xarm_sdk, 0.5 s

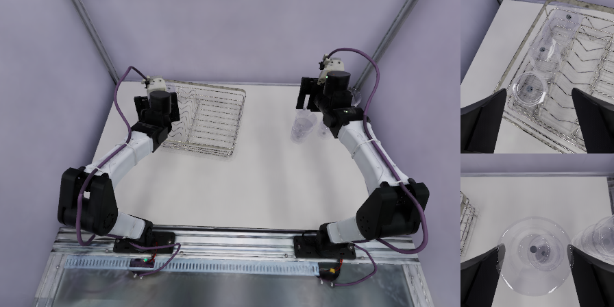R 441 -252 262, 90 3 -44, 1 -100 -4, 82. L 420 287 198, 85 35 -39, 32 -94 -14, 82. Camera -150 14 889, 50 1 -87, 3 -100 1
right.set_servo_cartesian([441.4, -251.9, 261.6, -175.0, -63.7, -3.9])
right.set_gripper_position(772)
left.set_servo_cartesian([420.2, 286.8, 198.4, -160.4, -65.5, 0.7])
left.set_gripper_position(778)

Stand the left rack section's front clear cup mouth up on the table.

right.set_servo_cartesian([440.0, -256.0, 253.9, -178.8, -63.3, -0.4])
right.set_gripper_position(639)
left.set_servo_cartesian([416.4, 295.0, 179.9, -152.8, -62.4, -4.8])
left.set_gripper_position(774)
